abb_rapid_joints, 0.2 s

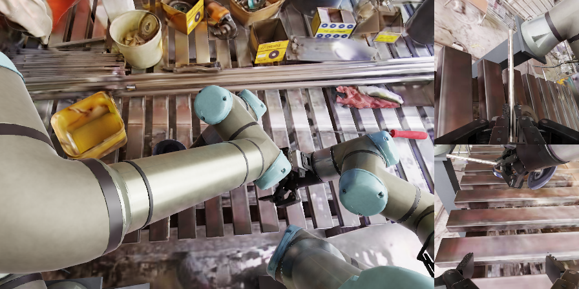R joints 56 -105 152 -110 -54 50, 286 -169 59, 3 70 -71, 100 -5 0, 88. L joints 30 -60 97 -73 -94 -62, 280 72 65, -47 68 -57, 13 69 71, 8. Camera 73 -15 776, 42 -6 -91, -6 -100 3
T_ROB_R: MoveAbsJ [55.7,-104.7,151.6,-109.7,-53.6,49.9], vmax, fine, tool0;
T_ROB_R: g_MoveTo 87.6;
T_ROB_L: MoveAbsJ [29.8,-60.1,97.3,-73.1,-94.1,-61.9], vmax, fine, tool0;
T_ROB_L: g_MoveTo 8.0;

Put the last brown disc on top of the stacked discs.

T_ROB_L: MoveAbsJ [26.5,-65.0,102.9,-80.2,-90.2,-73.8], vmax, fine, tool0;
T_ROB_L: g_MoveTo 0.0;
